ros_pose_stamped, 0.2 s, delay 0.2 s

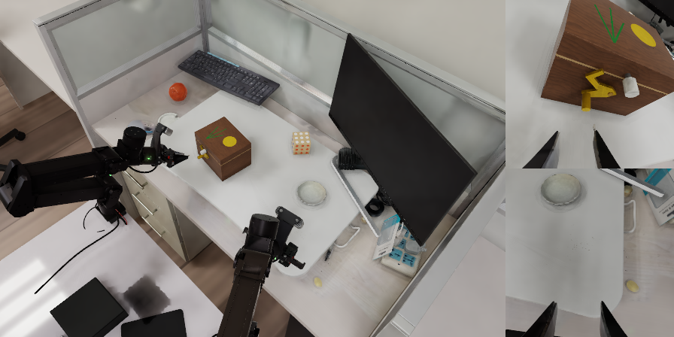R 240 -216 131, 69 10 -71, 14 -99 -1, 36. L 259 242 67, 84 -32 -44, -8 -88 47, 29. Camera -150 -491 1063, 43 43 -79, 71 -70 0
right_pose: {position: {x: 0.2397, y: -0.2159, z: 0.1308}, orientation: {x: -0.923, y: -0.062, z: -0.378, w: 0.031}}
right_gripper: {position: 0.0361}
left_pose: {position: {x: 0.2592, y: 0.2420, z: 0.0672}, orientation: {x: 0.846, y: 0.082, z: 0.472, w: 0.235}}
left_gripper: {position: 0.0293}

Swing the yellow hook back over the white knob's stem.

right_pose: {position: {x: 0.2396, y: -0.2160, z: 0.1306}, orientation: {x: -0.924, y: -0.061, z: -0.377, w: 0.031}}
right_gripper: {position: 0.0358}
left_pose: {position: {x: 0.2754, y: 0.2329, z: 0.0618}, orientation: {x: 0.836, y: 0.090, z: 0.467, w: 0.273}}
left_gripper: {position: 0.0297}
